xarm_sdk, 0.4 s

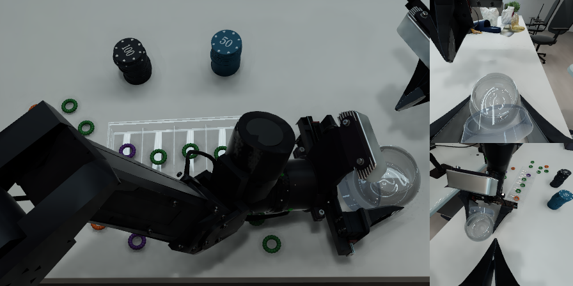R 356 -170 81, -36 67 -65, 89 46 -1, 0. L 289 -144 19, 19 -92 -35, -98 -20 0, 75. Camera 5 3 685, 45 6 -89, 0 -100 -7
right.set_servo_cartesian([355.7, -169.7, 81.2, -178.8, -49.7, 116.5])
right.set_gripper_position(0)
left.set_servo_cartesian([288.6, -144.1, 18.9, 179.7, -69.7, -78.2])
left.set_gripper_position(728)

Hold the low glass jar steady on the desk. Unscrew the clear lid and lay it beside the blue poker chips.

right.set_servo_cartesian([342.7, -170.7, 81.5, -175.8, -53.4, 102.6])
right.set_gripper_position(145)
left.set_gripper_position(329)
